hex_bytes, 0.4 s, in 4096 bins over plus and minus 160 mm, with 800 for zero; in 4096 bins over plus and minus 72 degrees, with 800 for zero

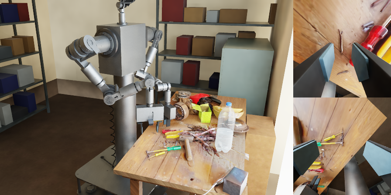R 16 695 1358, 0 100 0, -98 0 -18, 82. L 144 827 1716, 0 100 0, 46 0 -89, 29. Base. Camera 879, 0 34 94, 100 0 0

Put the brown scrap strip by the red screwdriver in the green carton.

8008008008008008000007FB80F85B7EF8087EDB5A800800800
